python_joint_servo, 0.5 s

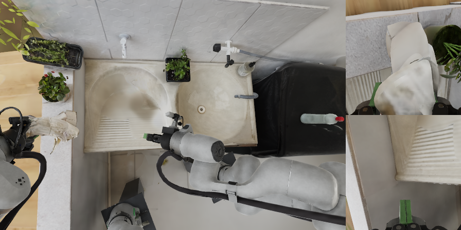R joints 62 -32 -23 -161 -3 172 73, 366 36 331, 39 56 -73, -35 -65 -68, 0. L joints -5 -18 19 -126 -10 129 -48, 541 411 403, 38 -14 -91, 86 -32 41, 51. Camera 351 62 1170, 7 -20 -98, -37 -92 16
right.servo_j([1.075, -0.559, -0.394, -2.807, -0.054, 3.011, 1.274])
right.gripper.move(0.000)
left.servo_j([-0.088, -0.307, 0.331, -2.202, -0.172, 2.250, -0.841])
left.gripper.move(0.051)

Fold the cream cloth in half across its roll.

right.servo_j([1.224, -0.420, -0.398, -2.641, 0.017, 2.994, 1.312])
left.servo_j([-0.099, -0.308, 0.474, -2.312, -0.413, 2.457, -0.525])
left.gripper.move(0.011)
